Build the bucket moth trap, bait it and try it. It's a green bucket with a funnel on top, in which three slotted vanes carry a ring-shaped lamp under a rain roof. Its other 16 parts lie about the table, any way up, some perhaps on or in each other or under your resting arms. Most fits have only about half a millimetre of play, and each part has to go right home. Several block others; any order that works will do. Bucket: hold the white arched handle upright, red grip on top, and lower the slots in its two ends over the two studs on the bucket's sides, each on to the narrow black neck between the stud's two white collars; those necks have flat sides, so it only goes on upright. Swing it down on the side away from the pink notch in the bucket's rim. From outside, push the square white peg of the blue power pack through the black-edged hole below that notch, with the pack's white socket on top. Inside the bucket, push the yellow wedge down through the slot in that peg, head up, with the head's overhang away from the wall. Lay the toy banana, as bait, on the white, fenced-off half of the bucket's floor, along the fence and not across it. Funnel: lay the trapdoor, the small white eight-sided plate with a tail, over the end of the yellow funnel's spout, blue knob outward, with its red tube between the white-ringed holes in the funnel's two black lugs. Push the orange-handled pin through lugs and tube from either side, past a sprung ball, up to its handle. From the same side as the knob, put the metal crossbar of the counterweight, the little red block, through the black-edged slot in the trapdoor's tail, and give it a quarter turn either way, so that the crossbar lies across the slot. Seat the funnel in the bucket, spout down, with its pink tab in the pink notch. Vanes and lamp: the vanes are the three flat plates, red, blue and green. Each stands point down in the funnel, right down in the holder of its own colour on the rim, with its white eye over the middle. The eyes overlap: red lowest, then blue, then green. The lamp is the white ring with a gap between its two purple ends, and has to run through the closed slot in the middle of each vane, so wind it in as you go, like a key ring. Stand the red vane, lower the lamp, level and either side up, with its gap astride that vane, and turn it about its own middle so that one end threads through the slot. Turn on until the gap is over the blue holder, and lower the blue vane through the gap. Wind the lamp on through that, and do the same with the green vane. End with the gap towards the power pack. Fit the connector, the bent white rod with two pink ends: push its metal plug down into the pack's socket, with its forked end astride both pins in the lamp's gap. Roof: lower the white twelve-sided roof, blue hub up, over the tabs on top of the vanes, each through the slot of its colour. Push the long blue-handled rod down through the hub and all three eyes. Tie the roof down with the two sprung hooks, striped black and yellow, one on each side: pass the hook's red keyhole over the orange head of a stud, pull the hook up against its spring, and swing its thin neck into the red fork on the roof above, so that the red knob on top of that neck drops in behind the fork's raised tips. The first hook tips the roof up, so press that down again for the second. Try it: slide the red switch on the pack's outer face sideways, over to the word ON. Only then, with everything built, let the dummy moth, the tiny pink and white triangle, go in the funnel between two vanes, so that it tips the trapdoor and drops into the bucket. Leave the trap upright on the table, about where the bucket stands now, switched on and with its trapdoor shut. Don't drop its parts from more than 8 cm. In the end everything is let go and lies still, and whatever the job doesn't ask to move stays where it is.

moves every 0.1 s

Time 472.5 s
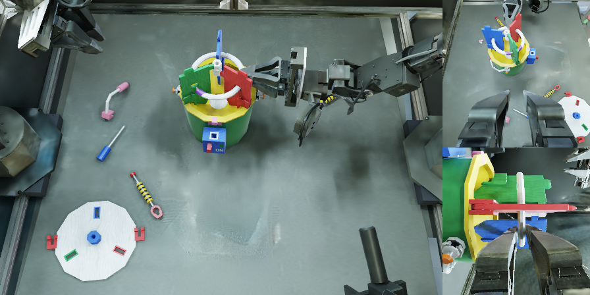C564 R507658364401505510494400496008 L450631358564576498503500600017

R501504502497499504494
R501504502497500504494
R500503502
R500503501
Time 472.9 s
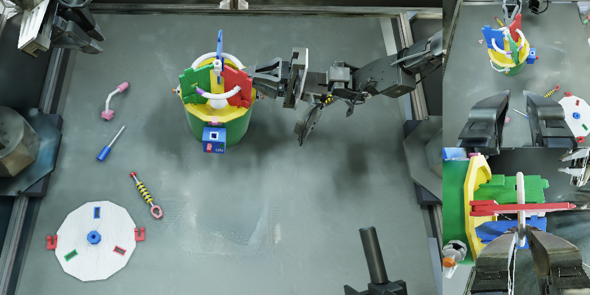C564 R507659364400501509498400498008 L450631358564576498503500600017

R500503502499496500494
R500504504499493499494
R500502507500491500494
R498501505500490500494
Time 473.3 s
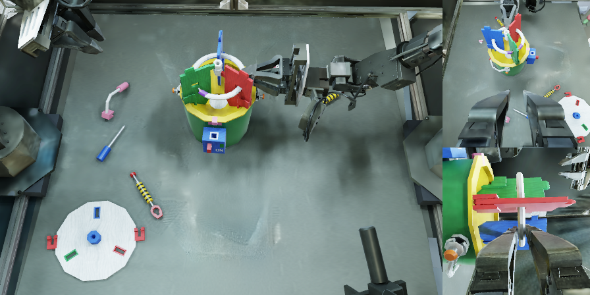C564 R507659365400502501498400499007 L450631358564576498503500600017

R498501505500491500494
R497499504501493501494
R498501504501495500494
R497501503500496500494
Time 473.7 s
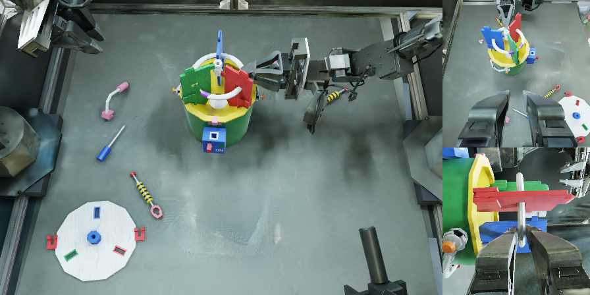C564 R507659366400502492498400498007 L450631358564576498503500600017

R498501502500497500494
R498500503
R498500503
R498500502
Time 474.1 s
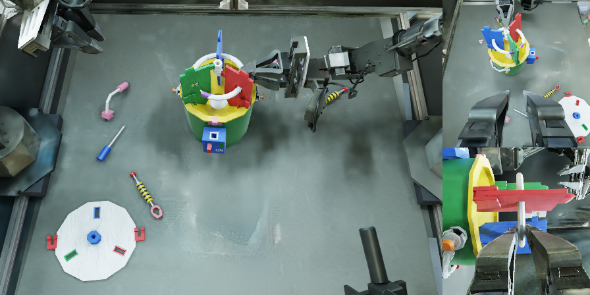C564 R507659366400502490498400498007 L450631358564576498503500600018

R498500503
R498501503
R499501502
hold
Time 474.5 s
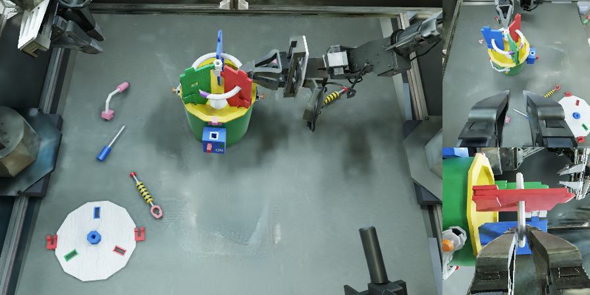C564 R507659366400501490499400498007 L450631358564576498503500600018

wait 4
R501500501
R501499499500499500494
hold
hold
R500500500500499500494
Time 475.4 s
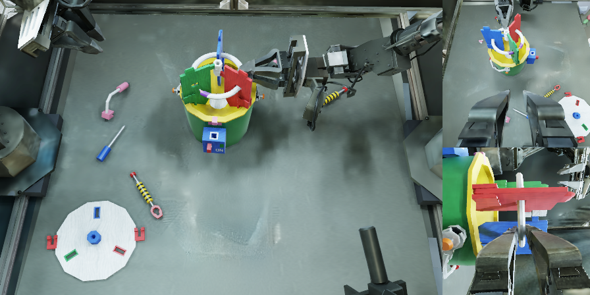C564 R507659366401502490499400498007 L450631358564576498503500600018

R500500500500498500494
R500500500500496500494
R500500501500496500494
R500500501500496500494
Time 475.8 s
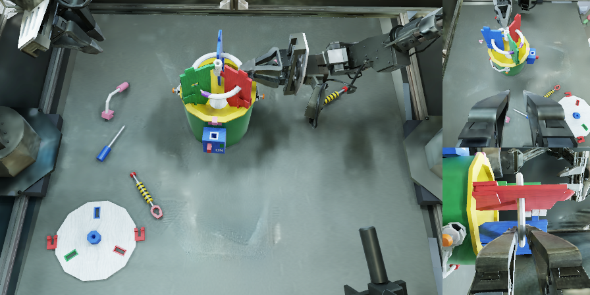C564 R507659367401502486498400498007 L450631358564576498503500600018

R499500500500496500494
R499500501500496500494
R499500500500496500494
R499500500500496500494
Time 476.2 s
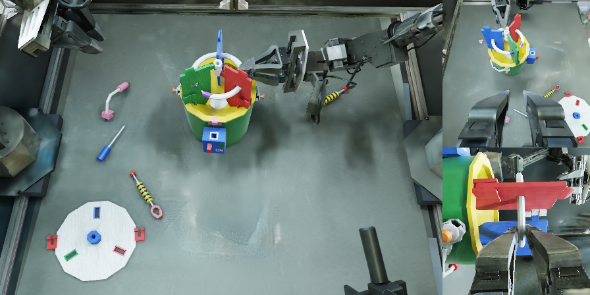C564 R507659367402502482498400498007 L450631358564576498503500600018

R499501501500496500494
R499500501500496500494
R499500502500496500494
R499500501500496500494
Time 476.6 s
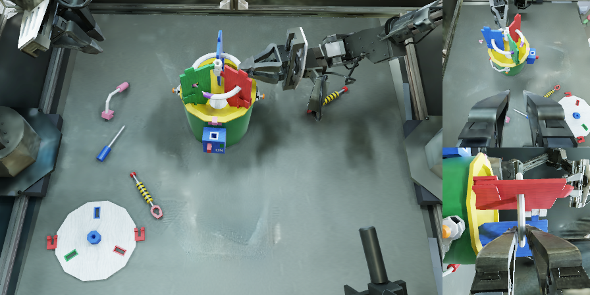C564 R506659367403502477499400498007 L450631358564576498503500600018

R499500501500496500494
R499500501500496500494
R499500500500496500494
R499500501500496500494
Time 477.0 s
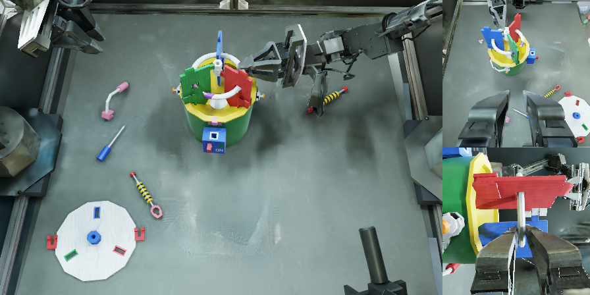C564 R506659368404502473499400498007 L450631358564576498503500600018

R499500501500496500494
hold
hold
hold
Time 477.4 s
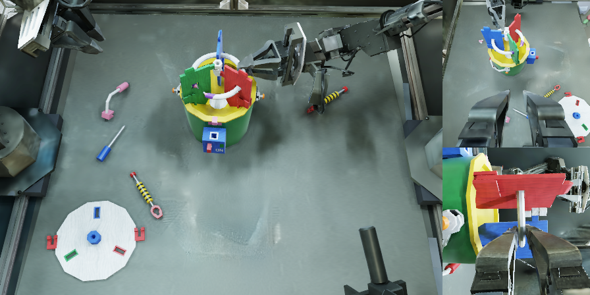C564 R506659368404502471499400498007 L450631358564576498503500600018

hold
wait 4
R500500501500497500494
R499500502500495500494
R499500503500493500494
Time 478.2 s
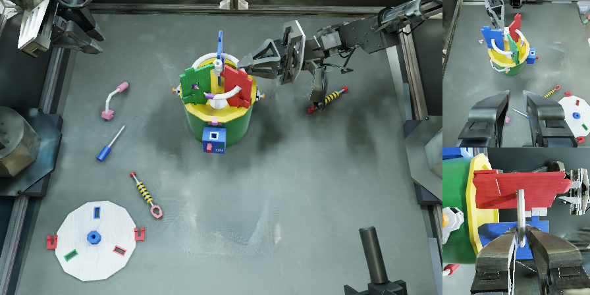C564 R506659368406502466499400498007 L450631358564576498503500600018

R499500503500491500494
R498500503500489500494
R498499503500487501494
R497499503501487501494
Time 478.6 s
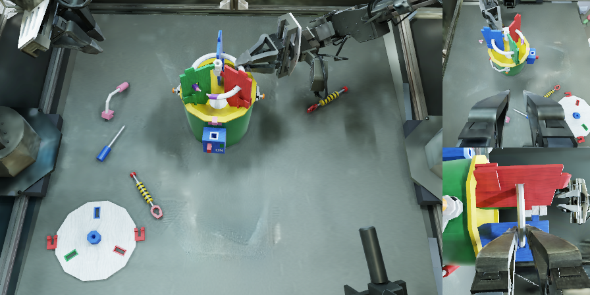C564 R505659370411502454499400499007 L450631358564576498503500600018

R498499503501487501494
R497499503500487500494
R498500504500487500494
R497499503501487500494
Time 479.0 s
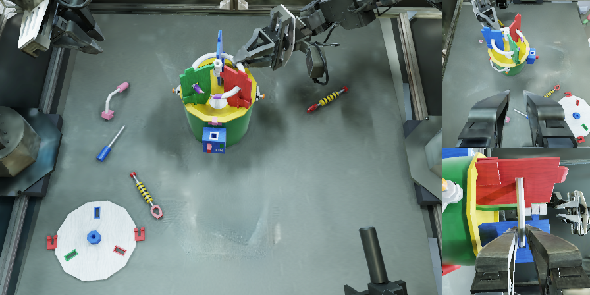C564 R504659371420501440499400499007 L450631358564576498503500600018

R497499503501487501494
R496500502500487500494
R497499502500487500494
R497499502501487500494
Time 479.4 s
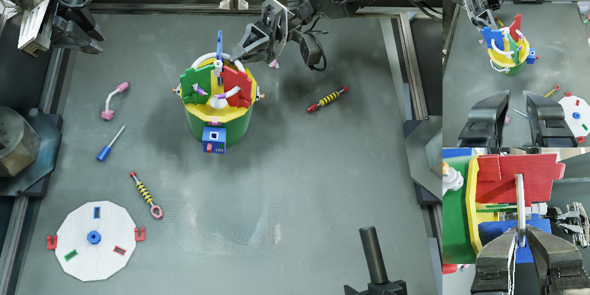C564 R503659372430501428499400499007 L450631358564576498503500600018

R496500502501487500494
R496500500501489500494
R497499499500492501494
R497500499500494500494
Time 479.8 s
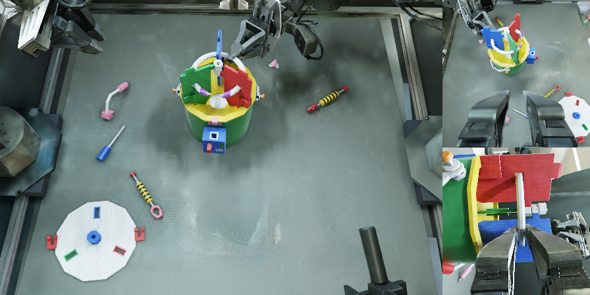C564 R502659373440501420500400499007 L450631358564576498503500600018

R497499499501496500494
R498499499
R498499498
R498499498
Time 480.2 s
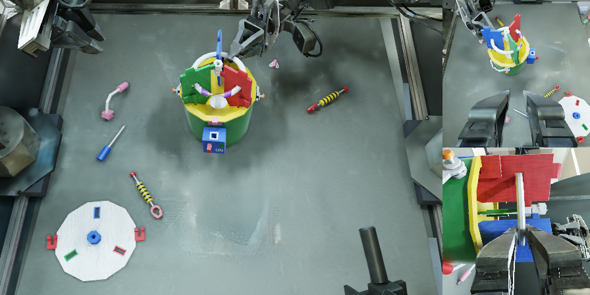C564 R502659373442501419500400498007 L450631358564576498503500600018

R498499498
R498500497
R498499499
hold
R499499499
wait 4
R500499499500499500516
R500499499500499500516
R500499499499500500511
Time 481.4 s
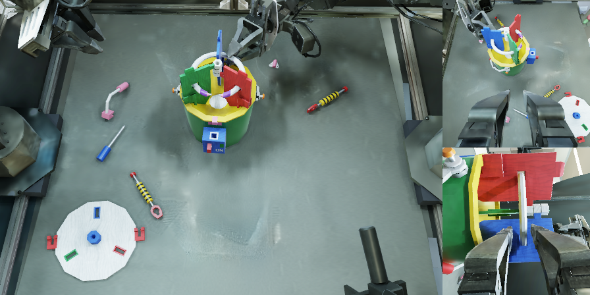C564 R502660373442503419499400497021 L450631358564576498503500600018

R500498500
hold
hold
hold
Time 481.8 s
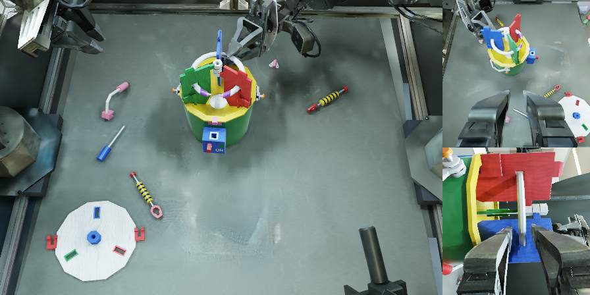C564 R501659373442502419500400498022 L450631358564576498503500600018

hold
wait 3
R509501511
R516500521
R523497524498504496500
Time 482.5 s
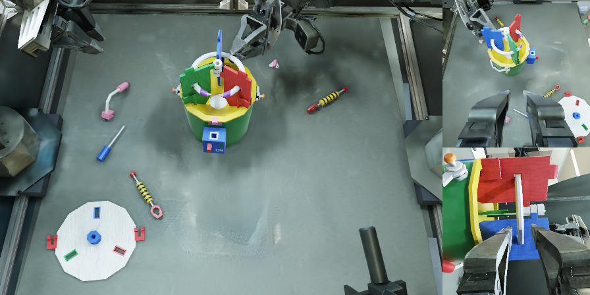C564 R504659375442501418499400499022 L450631358564576498503500600018

R526494524495508493500
R527488515493511490500
R527484508492513489500
R525483503491514488500 L498510505497493504518
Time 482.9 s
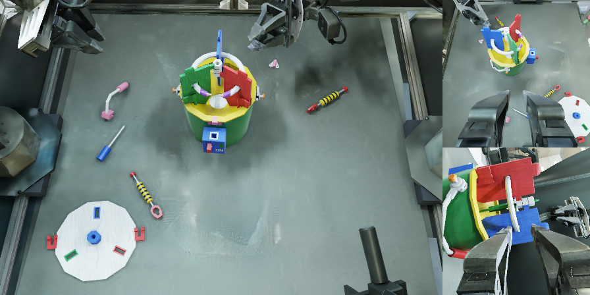C564 R514656380432501426487401510022 L450631358564577498502501600021

R524484501491515487500 L496521511495487508518
R523485499491515487500 L495530514493484511510
R523485498491515487500 L493534516493483511500
R523487498490515487500 L493534516494482511500
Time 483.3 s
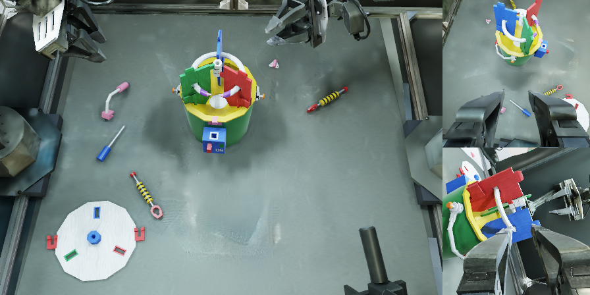C564 R521650379421505439474407526022 L449640362555583503482509598035

R522488499490515487500 L493534517494482511500
R522488499490515487500 L493533518494482511500
R522488499491514487500 L492533518494482511500
R523488499491515487500 L492533518494481512500
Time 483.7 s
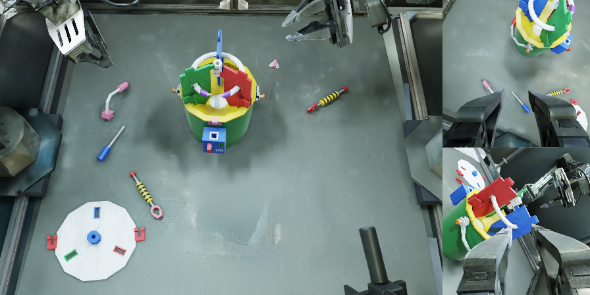C564 R529645377413511452466417543022 L447650368542590506459513591035

R523490499490515487500 L492532518494481512500
R523491499490515487500 L491533518494482511500
R522491499490514486500 L491532518494482511500
R522492500491514486500 L490532518494481511500
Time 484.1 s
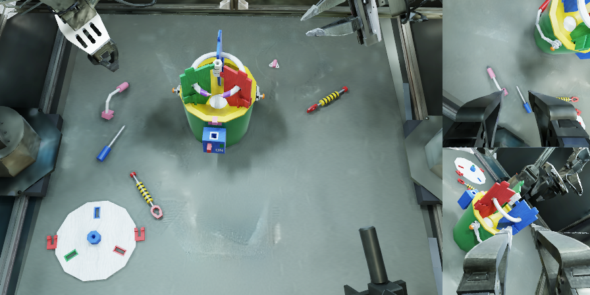C564 R535640376409519464462428558022 L446660372530595506441513580035

R522493499491514486500 L490532518494481511500
R523492500491515486500 L490531518494482511500
R523493500490514486500 L490531517493482511500
R522493500490514486500 L489532518493481511500
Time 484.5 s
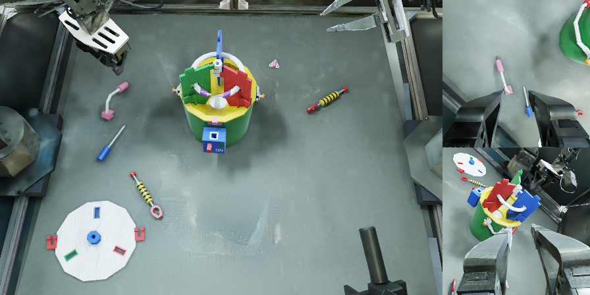C564 R544635374408532478463445575022 L443673378514599502421510561035

R522493501491514486500 L491531518494481511500
R520494501492513487500 L493530517495483509500
R517494503494511489500 L494526515497486508500
R513494505495509491500 L496521514498489506500
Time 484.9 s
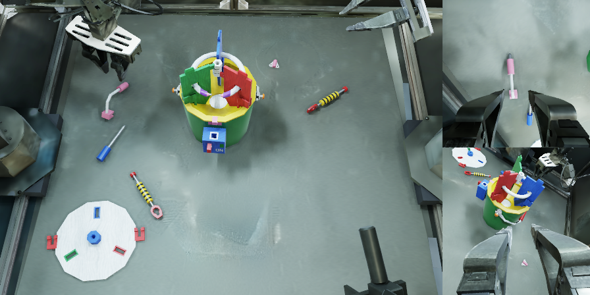C564 R551632372411543487468459585022 L441684381501600496410503544035

R509496507497506494500 L498513511499493503500
R507496506498505495500 L498511509500496501500
R507496506498506496500 L498510508501497500500
R506496506498505496500 L499509505
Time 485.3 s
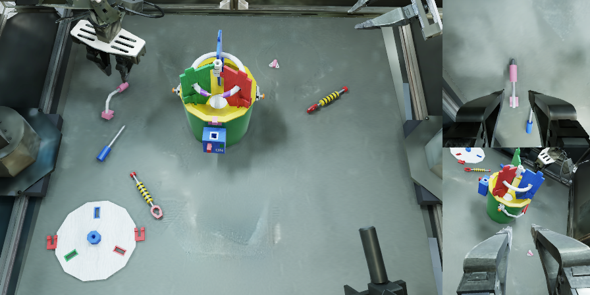C564 R554631371413548490471465589022 L441689384500600495408502540035

R505497506498504496500 L497509503500498501500
R504497507498504496500 L495509501
R504496506498504497500 L494509501
R504497506499504497500 L494509501500498501500
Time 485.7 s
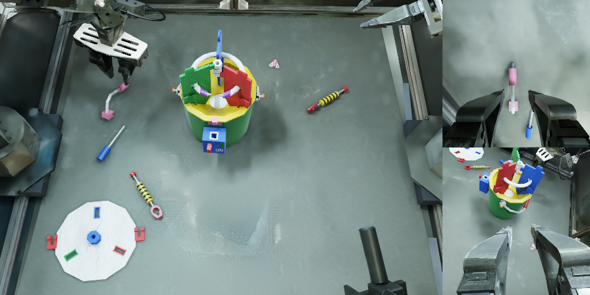C564 R556630371414551492473469591022 L441691384500600495408502539035

R504498507499503497500 L494507501
R502498508500502498500 L495504501
R500499508 L494502500
R500499507 L496500501
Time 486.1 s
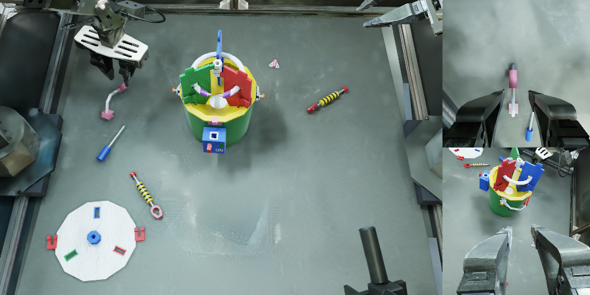C564 R557630371415552493474470592022 L441693384500600495408502538035

R499499507 L494501500
R499499507 L495500501
R499501506 L496500501
R499501505 L498499501
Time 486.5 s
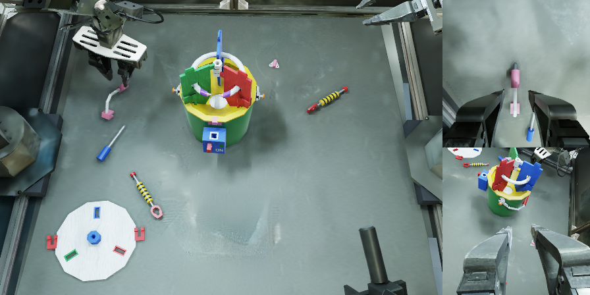C564 R557629372415553494474470592022 L440694384499600494407501537035

R500500503
hold
hold
hold
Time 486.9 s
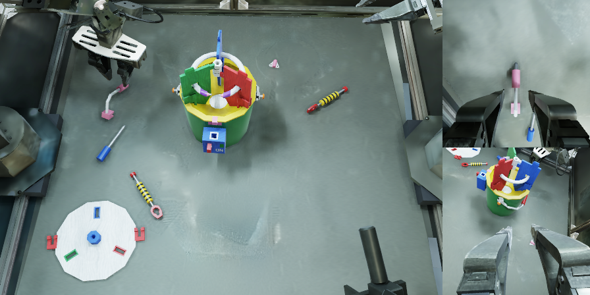C564 R557629372415553494475470592022 L440693384499600495407501537035

hold
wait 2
L500506499
L500512499
L500515499
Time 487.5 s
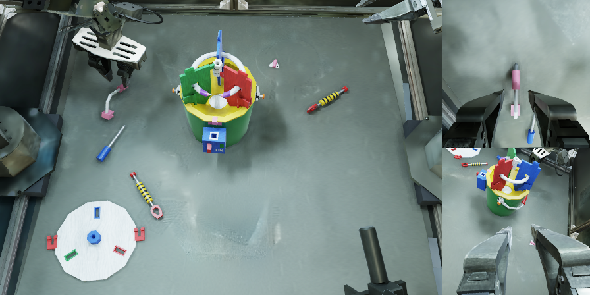C564 R557629372415553494475470592022 L440695384500600495407501537035

L500511499
L500509500
L500511498
L500512499
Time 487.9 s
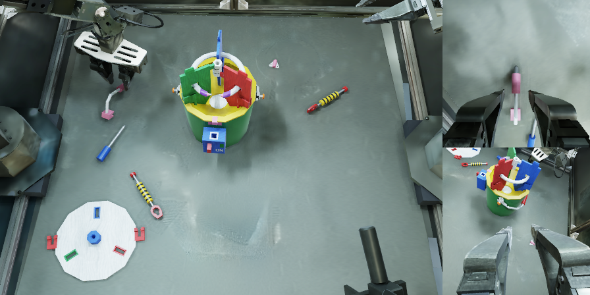C564 R557629372415553494475470592022 L440697384500600495407501537035

L500511498
L500510498
L500509498
L500507498
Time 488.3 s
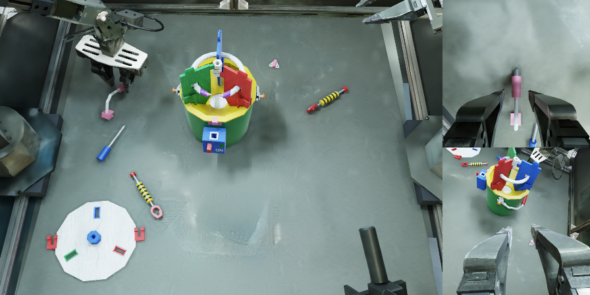C564 R557629372415553494475470592022 L440700384500600495407501537035

L500505498
L500504499
L500503499
L500503499
L500503499
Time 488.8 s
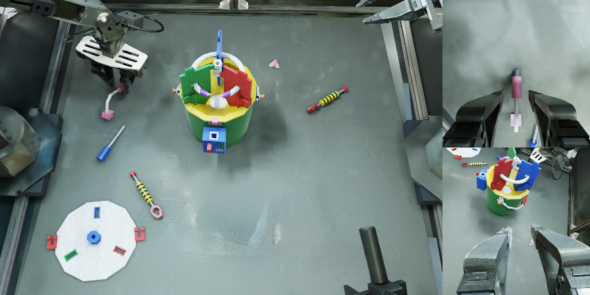C564 R557629373415553494475470592022 L440701384499600495407501537035

L500502499
hold
hold
hold
L500500499500500501464
